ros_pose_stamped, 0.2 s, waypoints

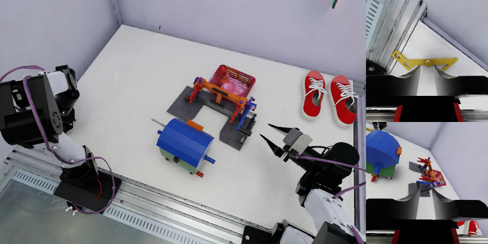R 267 -185 177, 42 91 -1, 79 -36 49, 35. L 132 492 31, -34 52 -79, 83 56 1, 36. Camera -153 -67 800, 50 17 -85, 33 -94 1
right_pose: {position: {x: 0.2667, y: -0.1850, z: 0.1770}, orientation: {x: -0.481, y: -0.523, z: -0.669, w: 0.216}}
right_gripper: {position: 0.0352}
left_pose: {position: {x: 0.1324, y: 0.4923, z: 0.0306}, orientation: {x: -0.443, y: -0.835, z: -0.157, w: 0.287}}
left_gripper: {position: 0.0362}

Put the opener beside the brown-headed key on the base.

right_pose: {position: {x: 0.2668, y: -0.1850, z: 0.1768}, orientation: {x: -0.485, y: -0.522, z: -0.668, w: 0.214}}
right_gripper: {position: 0.0356}
left_pose: {position: {x: 0.1328, y: 0.5028, z: 0.0257}, orientation: {x: -0.452, y: -0.824, z: -0.168, w: 0.297}}
